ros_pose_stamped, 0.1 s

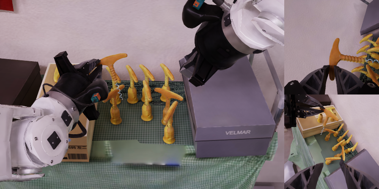R 493 -59 331, 45 42 -79, 86 -45 25, 35. L 573 125 264, 94 -30 -16, -27 -37 -89, 14. Camera 14 5 728, 71 3 -70, 3 -100 -2
right_pose: {position: {x: 0.4930, y: -0.0590, z: 0.3313}, orientation: {x: -0.789, y: -0.520, z: -0.321, w: 0.054}}
right_gripper: {position: 0.0350}
left_pose: {position: {x: 0.5732, y: 0.1253, z: 0.2643}, orientation: {x: -0.573, y: 0.500, z: -0.596, w: 0.258}}
left_gripper: {position: 0.0137}

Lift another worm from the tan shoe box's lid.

right_pose: {position: {x: 0.4936, y: -0.0606, z: 0.3306}, orientation: {x: -0.790, y: -0.520, z: -0.321, w: 0.051}}
right_gripper: {position: 0.0359}
left_pose: {position: {x: 0.5581, y: 0.0922, z: 0.2741}, orientation: {x: -0.436, y: 0.596, z: -0.606, w: 0.295}}
left_gripper: {position: 0.0000}
